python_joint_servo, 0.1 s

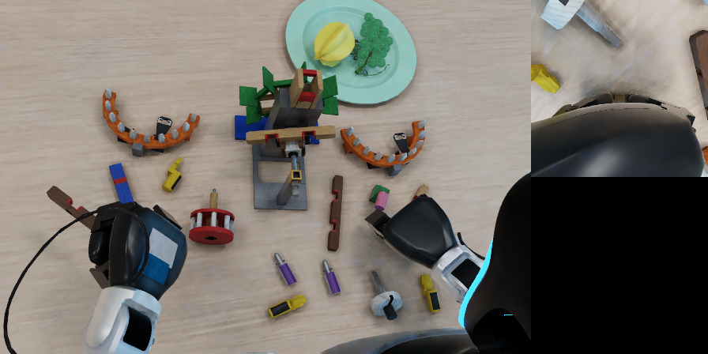R joints -8 -32 17 -5 -91 -9 -5, 231 -144 9, 10 -8 -99, 62 79 0, 15, tips -33 75 131, -33 96 125, -59 42 53. L joints 8 79 -40 -32 76 51 15, 195 256 114, 31 39 -87, 77 -63 -1, 13, tips 23 74 117, 24 94 119, 54 44 49. Camera 6 210 728, 41 -20 -89, -6 -98 19
right.servo_j([-0.140, -0.555, 0.303, -0.081, -1.595, -0.149, -0.082])
right.gripper.move(0.015)
right.move_thumb(-0.033, 0.075, 0.131)
right.move_index(-0.033, 0.096, 0.125)
right.move_middle(-0.059, 0.042, 0.053)
left.servo_j([0.139, 1.385, -0.702, -0.558, 1.329, 0.891, 0.262])
left.gripper.move(0.013)
left.move_thumb(0.023, 0.074, 0.117)
left.move_index(0.024, 0.094, 0.119)
left.move_middle(0.054, 0.044, 0.049)

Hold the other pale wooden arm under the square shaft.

right.servo_j([-0.140, -0.553, 0.305, -0.083, -1.597, -0.147, -0.079])
right.gripper.move(0.000)
right.move_thumb(-0.032, 0.077, 0.130)
right.move_index(-0.033, 0.095, 0.124)
left.gripper.move(0.000)
left.move_index(0.024, 0.095, 0.119)
